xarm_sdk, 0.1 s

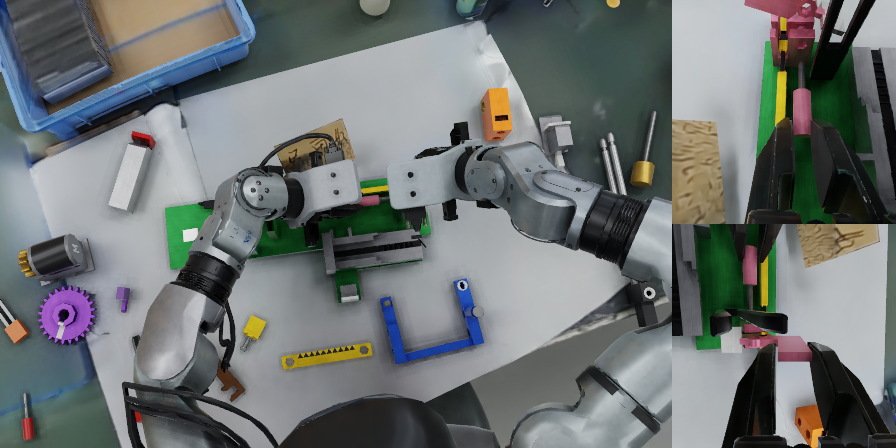R 310 -154 101, 36 29 -89, 93 -15 33, 20. L 309 -72 38, -12 -75 -65, -99 16 -1, 11. Camera 155 4 824, 17 -5 -98, -30 -95 0
right.set_servo_cartesian([310.1, -153.9, 101.4, 159.5, -18.7, 87.7])
right.set_gripper_position(203)
left.set_servo_cartesian([309.1, -71.7, 38.2, -179.5, -49.4, -99.8])
left.set_gripper_position(117)

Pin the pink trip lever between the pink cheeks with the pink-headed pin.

right.set_servo_cartesian([310.9, -153.7, 100.6, 159.4, -18.3, 87.8])
right.set_gripper_position(0)
left.set_servo_cartesian([308.9, -75.7, 42.3, -180.0, -49.6, -99.4])
left.set_gripper_position(0)
